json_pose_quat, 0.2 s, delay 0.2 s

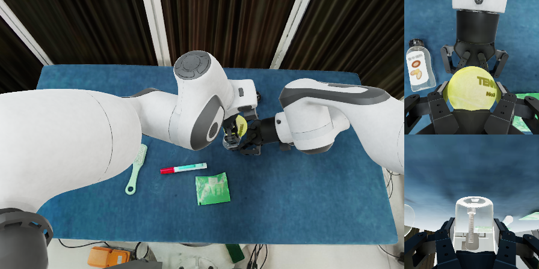R 498 -84 39, -6 82 -57, -100 -8 0, 52. L 494 -78 146, 6 -34 -94, -99 -16 0, 64. Camera 181 -6 873, 36 2 -93, 8 -100 1
{"right": {"position": [0.498, -0.084, 0.039], "rotation": [0.315, -0.651, 0.602, 0.339], "gripper": 0.052}, "left": {"position": [0.494, -0.078, 0.146], "rotation": [0.111, 0.750, -0.638, 0.134], "gripper": 0.064}}

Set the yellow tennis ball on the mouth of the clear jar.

{"right": {"gripper": 0.012}, "left": {"position": [0.496, -0.079, 0.146], "rotation": [0.114, 0.750, -0.638, 0.132], "gripper": 0.024}}
